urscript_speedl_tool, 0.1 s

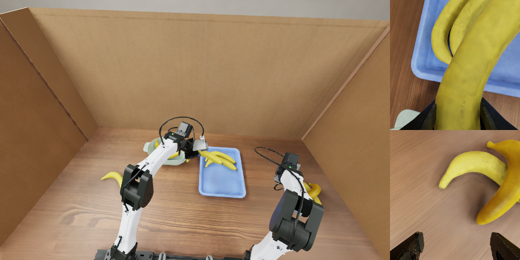R 505 782 378, 56 80 20, 69 -32 -65, 58. L 32 734 524, 56 79 24, 12 21 -97, 33. Camera 901, 1 72 69, 100 -2 0

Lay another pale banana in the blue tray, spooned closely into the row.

speedl(in_tool([0.011, 0.090, 0.036, -0.06, -0.07, 0.48]), a=5) # right
rq_move(94) # right
speedl(in_tool([0.086, 0.039, 0.104, -0.10, 0.03, 0.16]), a=5) # left
rq_move(255) # left
